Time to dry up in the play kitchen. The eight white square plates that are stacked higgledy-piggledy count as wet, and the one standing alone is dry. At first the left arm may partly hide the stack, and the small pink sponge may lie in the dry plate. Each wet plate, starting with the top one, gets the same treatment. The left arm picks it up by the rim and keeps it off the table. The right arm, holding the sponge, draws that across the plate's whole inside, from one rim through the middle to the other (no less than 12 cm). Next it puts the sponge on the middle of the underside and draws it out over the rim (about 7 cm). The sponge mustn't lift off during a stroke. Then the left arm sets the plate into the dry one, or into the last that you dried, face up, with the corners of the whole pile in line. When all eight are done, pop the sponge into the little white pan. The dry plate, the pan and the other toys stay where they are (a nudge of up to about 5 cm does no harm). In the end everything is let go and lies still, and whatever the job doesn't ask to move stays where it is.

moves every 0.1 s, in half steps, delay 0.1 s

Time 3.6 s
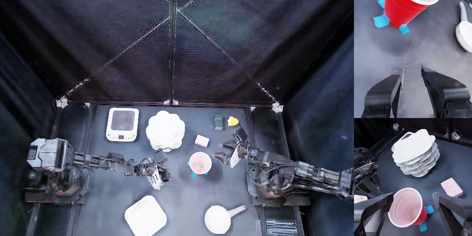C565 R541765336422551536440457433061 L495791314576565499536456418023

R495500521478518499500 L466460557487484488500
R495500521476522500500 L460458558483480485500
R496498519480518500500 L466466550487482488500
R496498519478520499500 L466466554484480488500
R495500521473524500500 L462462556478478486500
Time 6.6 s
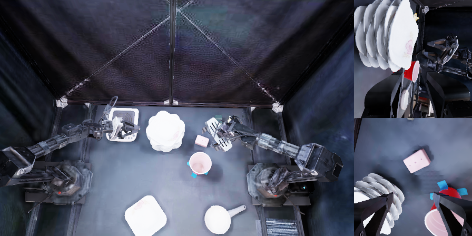C565 R537779354471594519450468581061 L460766362590539519538408508023

R498500526484542495500 L499500504
R498500526485542494500
R500500527485542494500
R498506526486542492500
R498510526486542492500
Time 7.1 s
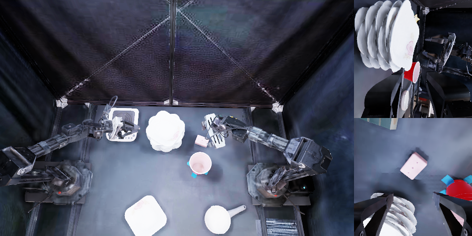C565 R536782357482597513477483596061 L459766362590540520539408508023

R498514526487542493500
R500516527489542492500
R498518526489544492500
R500516524491540491500
R500506520495528496500
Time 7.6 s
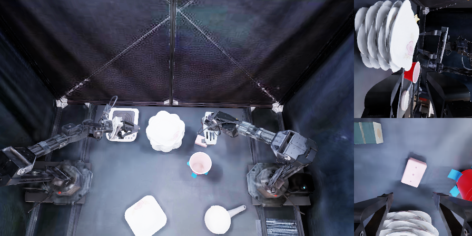C565 R535788361492600505508495600061 L459766362590540520539408508023

R501502518497524498500
R501502518497524498500
R500502517496522495500
R500498517498520496500
R501498518498522496500
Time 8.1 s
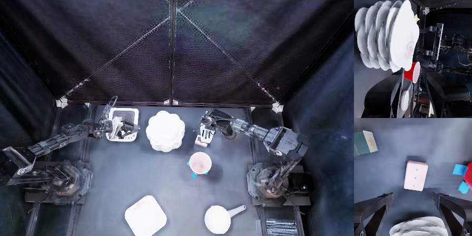C565 R534792363497600501524499597061 L459766362590540520539408508023

R501498518500522497500
R503494517500516497500
R503490512500510500500
R505486511502506501500
R502484511
